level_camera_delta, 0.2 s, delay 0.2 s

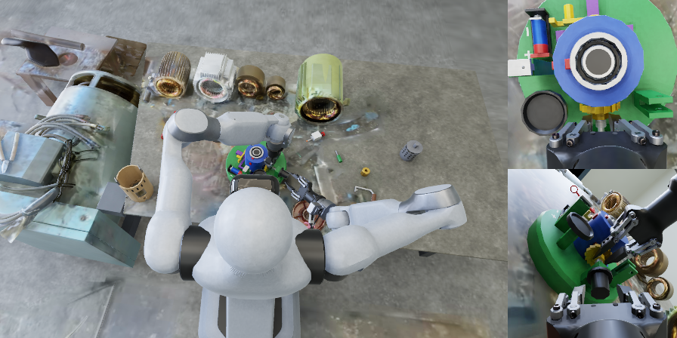R 165 1195 581, -56 34 76, 36 -72 59, 48. L 91 1205 643, -1 100 1, 54 0 84, 24. Camera 1291, 1 89 46, 100 -1 0

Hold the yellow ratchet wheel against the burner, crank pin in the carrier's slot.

R504499494500500500501 L500500500500500500476
